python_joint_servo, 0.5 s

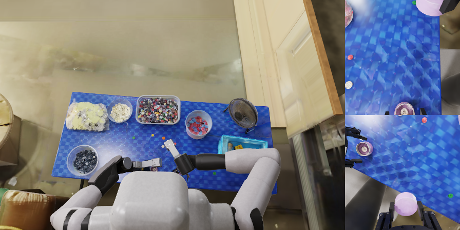R joints 51 37 -103 -112 124 27 -68, 207 -79 184, 1 0 -100, 44 -90 0, 42. L joints 0 32 49 -79 15 13 -40, 234 73 52, 4 -50 -87, -100 -8 0, 58. Camera 58 -22 1419, 34 -2 -94, -2 -100 1
right.servo_j([0.894, 0.642, -1.806, -1.953, 2.159, 0.475, -1.195])
right.gripper.move(0.042)
left.servo_j([-0.004, 0.557, 0.846, -1.387, 0.259, 0.225, -0.691])
left.gripper.move(0.058)

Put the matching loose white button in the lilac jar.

right.gripper.move(0.000)
left.servo_j([0.056, 0.541, 0.781, -1.218, 0.152, -0.086, -0.587])
